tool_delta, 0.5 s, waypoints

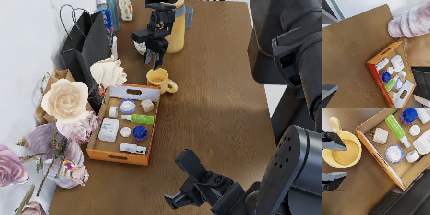R -50 827 878, -23 95 -23, -68 1 73, 44. L 35 799 338, -55 71 44, 62 0 78, 106. Camera 950, -1 79 61, 100 1 0

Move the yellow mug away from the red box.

R480514493501502494499 L500500500500500500499
